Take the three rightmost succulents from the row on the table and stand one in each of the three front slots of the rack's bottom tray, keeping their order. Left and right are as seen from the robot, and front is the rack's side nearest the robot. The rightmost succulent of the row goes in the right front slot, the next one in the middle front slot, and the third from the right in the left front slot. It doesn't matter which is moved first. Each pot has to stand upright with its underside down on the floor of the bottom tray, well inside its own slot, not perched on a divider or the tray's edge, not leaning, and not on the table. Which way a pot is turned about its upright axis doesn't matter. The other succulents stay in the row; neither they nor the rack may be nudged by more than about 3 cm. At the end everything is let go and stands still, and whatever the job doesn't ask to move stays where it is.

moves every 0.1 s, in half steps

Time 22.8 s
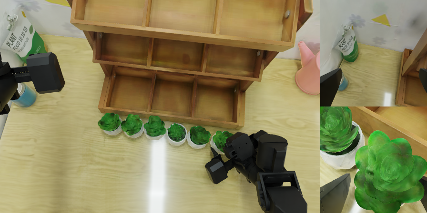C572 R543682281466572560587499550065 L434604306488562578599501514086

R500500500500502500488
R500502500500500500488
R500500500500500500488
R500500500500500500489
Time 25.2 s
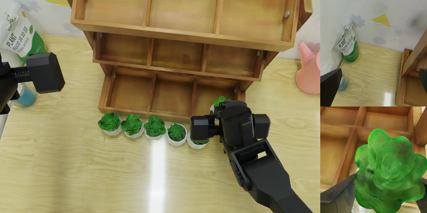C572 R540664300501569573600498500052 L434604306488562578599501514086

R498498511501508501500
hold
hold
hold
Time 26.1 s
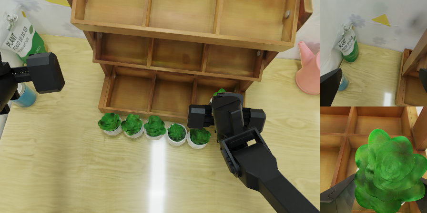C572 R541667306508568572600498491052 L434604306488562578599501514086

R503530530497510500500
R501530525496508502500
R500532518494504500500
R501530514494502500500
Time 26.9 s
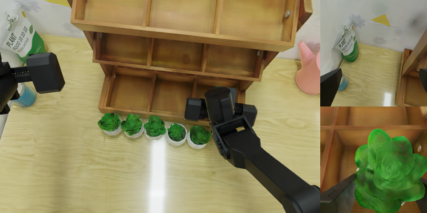C572 R541678312510572569599499486052 L434604306488562578599501514086

R501516501
R500512503
R500506500499502499525
R500502500499502499525
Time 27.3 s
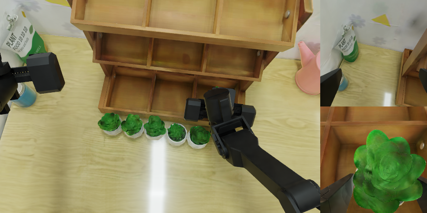C572 R541680312511572568599499486069 L434604306488562578599501514086

R500500500500500500517
hold
hold
hold
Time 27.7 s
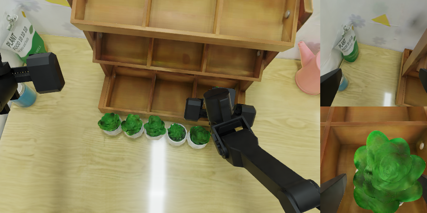C572 R541680312511572568599499486076 L434604306488562578599501514086

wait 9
R500486492
R496474483
R496460472503500500500
R495452463
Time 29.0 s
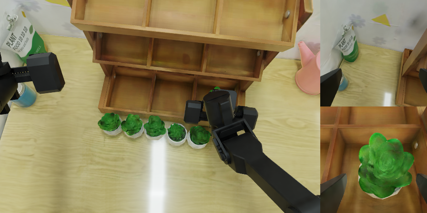C572 R540674308510572569599499487076 L434604306488562578599501514086

R494446449503494500500
R492442437503490500500
R485456433503474500500
R482470436501460499500
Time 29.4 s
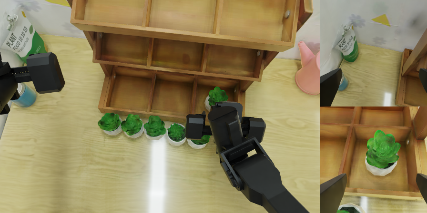C572 R538664297502570571600499498076 L434604306488562578599501514086

R480486445499454499500
R479492452499452499500
R482500457499452499500
R482504457499452499500
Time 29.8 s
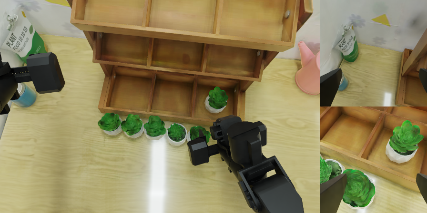C572 R534663287479571567595499531076 L434604306488562578599501514086

R483518458497454497500
R486524461499454499500
R490532467499460499500
R491534474500466500500
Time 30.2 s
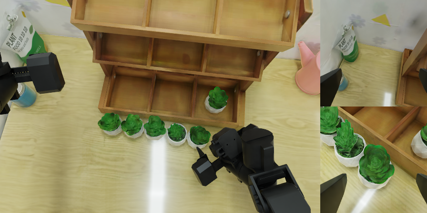C572 R532668279461573556582500557076 L434604306488562578599501514086

R496524486500482500500
R498508496
hold
hold
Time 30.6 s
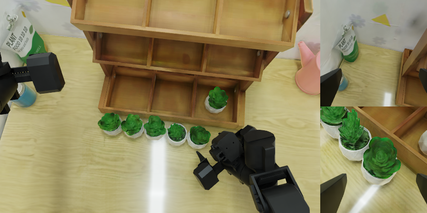C572 R531670278458572554579499562076 L434604306488562578599501514086

hold
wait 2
R494516510
R484534521497500497500
R482538524497500497495
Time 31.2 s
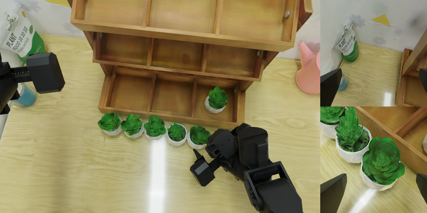C572 R529674281458573553578500562075 L434604306488562578599501514086

R486536522497502497495
R488532519
R487528515
R492522512499500499500
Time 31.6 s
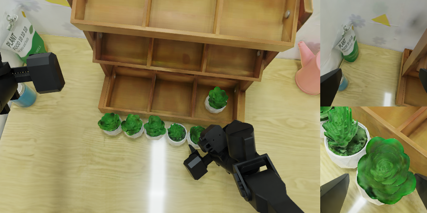C572 R527680284459574553579499562070 L434604306488562578599501514086

R493518507
R496508504499500499494
R497502503499500499494
R499500501500500500488
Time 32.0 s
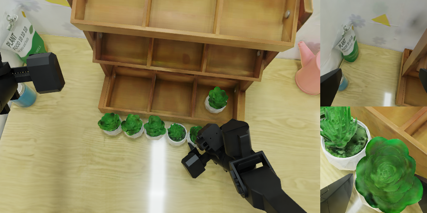C572 R526682285459575552579500562061 L434604306488562578599501514086

R501500501500500500488
R501500499500500500488
R500500500500500500490
R500500500500500500491
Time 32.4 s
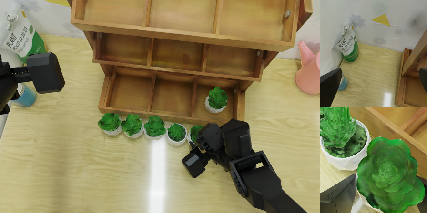C572 R526682285459575552579500562052 L434604306488562578599501514086

R500500500501500499492
R501502499500500500494
R500500500500500500504
hold
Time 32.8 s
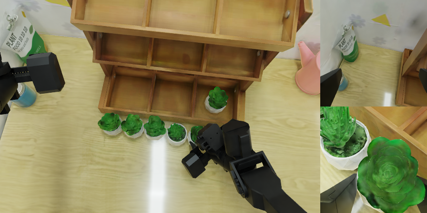C572 R526682285460575552579500562051 L434604306488562578599501514086

hold
hold
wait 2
R501484499
R503468500
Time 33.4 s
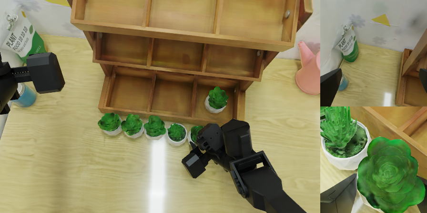C572 R526680285460575552579500562051 L434604306488562578599501514086

R503448503
R502436507501504501500
R495420520501510501500
R490414532503518503500
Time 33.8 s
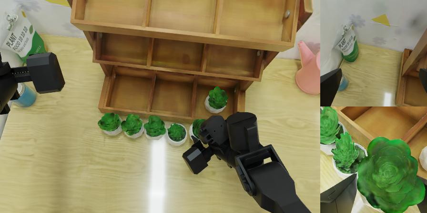C572 R526667288461575554581500558051 L434604306488562578599501514086

R472438555506532502500
R459472570506542502500
R447496565504548504500
R441504554504550504500
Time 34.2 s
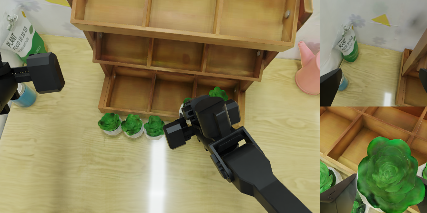C572 R517662300478573565594499533051 L434604306488562578599501514086

R444508539503544503500
R452508530503536503500
R475504516501520501500
R490500505501506501500
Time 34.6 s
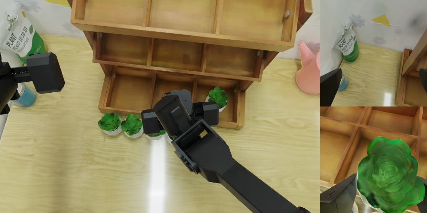C572 R509664304491571570599499513051 L434604306488562578599501514086

hold
hold
hold
hold
R495508514500504500500
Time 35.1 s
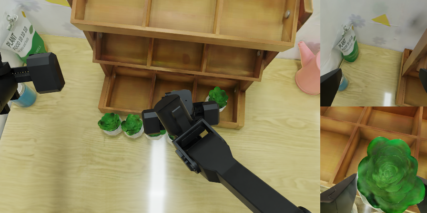C572 R509664305491571570599499513051 L434604306488562578599501514086

R493520526500506500500
R490528532500508500500
R492530533500508500500
R495530530499508499500
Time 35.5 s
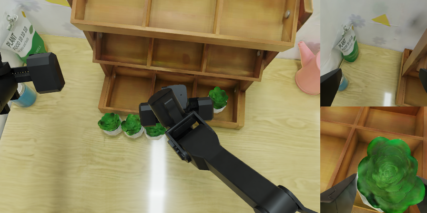C572 R508670311495571570600498509051 L434604306488562578599501514086

R497530527497508500500
R500528524494508500500
R498526520494508500500
R501524514497506500500
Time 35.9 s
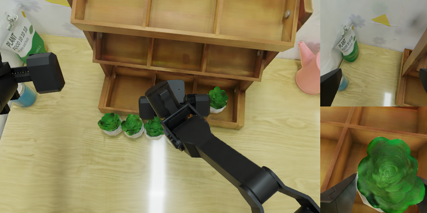C572 R508675315499574568600499503051 L434604306488562578599501514086

R501524511497506500500
R500522508
R500516508
R502514504
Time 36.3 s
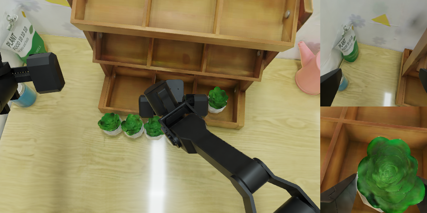C572 R508679317500574567600499501051 L434604306488562578599501514086

R501512501
R500508500499502499526
R500502500499502499526
R500502500499500499517
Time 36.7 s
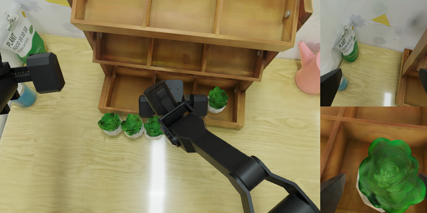C572 R508680317501574567600498500079 L434604306488562578599501514086

hold
hold
hold
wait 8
R499484489501498501500
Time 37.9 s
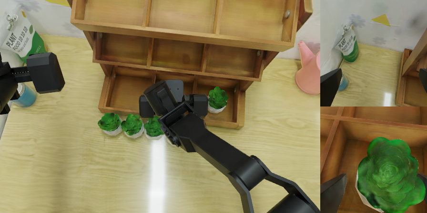C572 R508680317501575567600498500076 L434604306488562578599501514086

R500472479501496501500
R499454465503492500500
R500446457503490500500
R502442438503484500500
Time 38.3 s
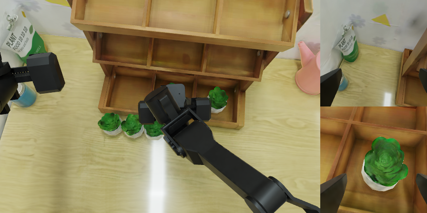C572 R508671310497573568600499506076 L434604306488562578599501514086

R507440420503480500500
R521460401500468500500
R534478393499458499500
R534508405497456497500
